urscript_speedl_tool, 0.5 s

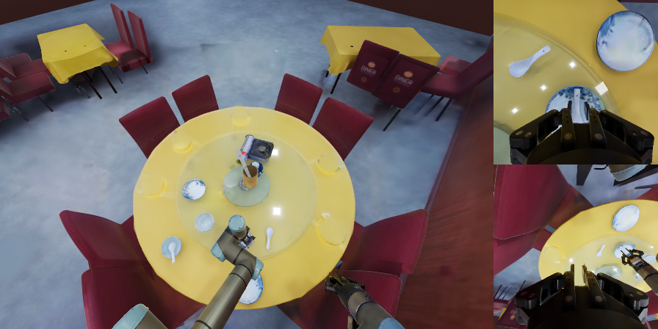R 330 818 39, 2 89 46, -100 0 5, 19. L -30 1140 233, 4 100 -3, -67 0 -74, 30. Camera 1224, 0 83 55, 100 0 0

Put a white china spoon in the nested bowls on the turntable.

speedl(in_tool([0.000, 0.000, 0.000, 0.00, 0.00, 0.00]), a=5) # right
rq_move(198) # right
speedl(in_tool([0.005, -0.001, 0.015, 0.00, 0.00, 0.05]), a=5) # left
rq_move(167) # left
